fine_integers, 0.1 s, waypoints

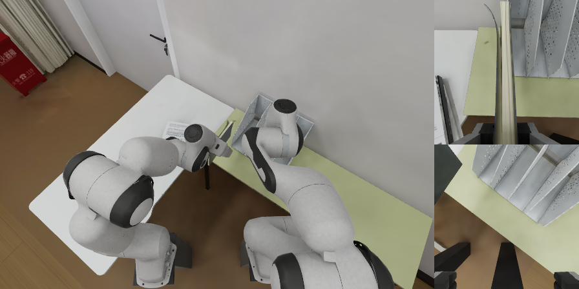R 331 -253 382, -1 2 -100, -1 -100 -2, 78. L 419 -35 276, 32 -25 -91, -59 -81 1, 16. Camera -109 -48 1244, 48 0 -88, -3 -100 -2
33094,-25257,38225,-31249,221,131,7758,41905,-3481,27573,27962,-9116,5910,1622

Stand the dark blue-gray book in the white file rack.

33091,-25257,38222,-31249,221,132,7800,39037,-6440,27704,27128,-9383,6081,0
